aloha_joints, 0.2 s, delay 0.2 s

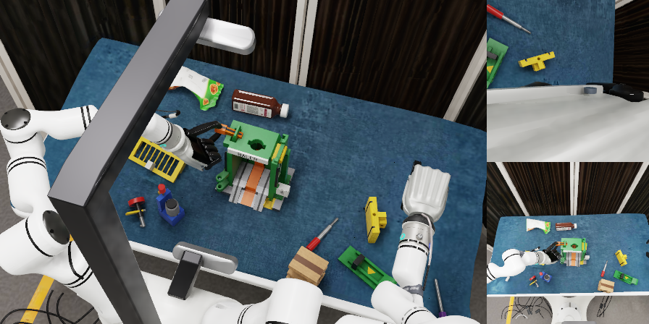R joints 3 -51 37 -116 -65 55 -24, 426 -387 281, 45 30 -84, 88 0 47, 39, tips -14 73 141, -26 128 140, -27 81 80, -45 84 77, -63 89 72. L joints -54 -81 -61 -93 -77 58 -4, 476 72 212, 88 -48 -1, 0 2 -100, 16, tips 11 83 137, 24 118 136, 30 85 81, 49 88 78, 67 93 74. Camera -295 -242 1502, 47 16 -87, 31 -95 0
[-0.947, -1.411, -1.071, -1.618, -1.338, 1.016, -0.064, 0.16, 0.011, 0.083, 0.137, 0.024, 0.118, 0.136, 0.030, 0.085, 0.081, 0.049, 0.088, 0.078, 0.067, 0.093, 0.074, 0.046, -0.885, 0.641, -2.027, -1.129, 0.954, -0.416, 0.38, -0.014, 0.073, 0.141, -0.026, 0.128, 0.140, -0.027, 0.081, 0.080, -0.045, 0.084, 0.077, -0.063, 0.089, 0.072]

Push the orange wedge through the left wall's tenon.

[-0.947, -1.409, -1.072, -1.620, -1.339, 1.016, -0.063, 0.28, 0.011, 0.083, 0.138, 0.024, 0.121, 0.137, 0.030, 0.085, 0.081, 0.049, 0.088, 0.078, 0.067, 0.093, 0.074, 0.046, -0.885, 0.641, -2.027, -1.129, 0.954, -0.416, 0.44, -0.014, 0.074, 0.141, -0.026, 0.128, 0.140, -0.027, 0.081, 0.080, -0.045, 0.084, 0.077, -0.063, 0.089, 0.072]
